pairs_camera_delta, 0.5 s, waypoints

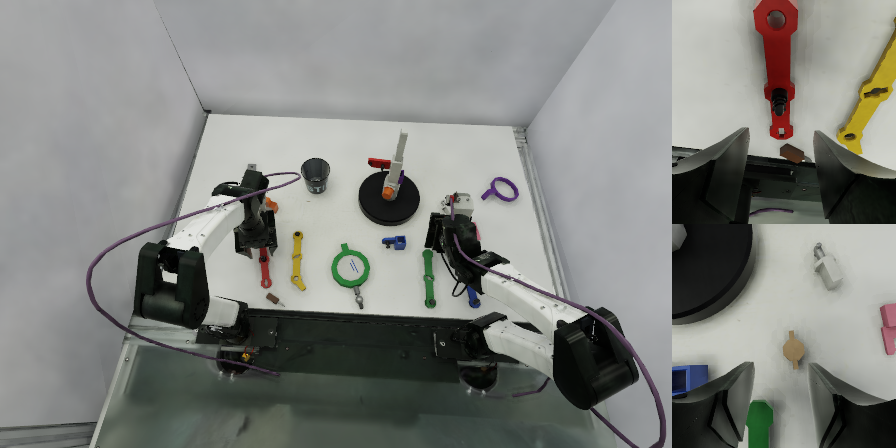R 288 25 953, 4 -45 89, 100 5 -1, 45. L -204 74 934, -1 38 92, 99 -14 7, 52. Camera 930, 0 -47 -88

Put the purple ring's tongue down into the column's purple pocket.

R: position x=+170 y=-93 z=+52 rotation rx=-19.9 ry=-3.7 rz=+2.7 grip=-19 | L: position x=+0 y=+0 z=+0 grip=+1
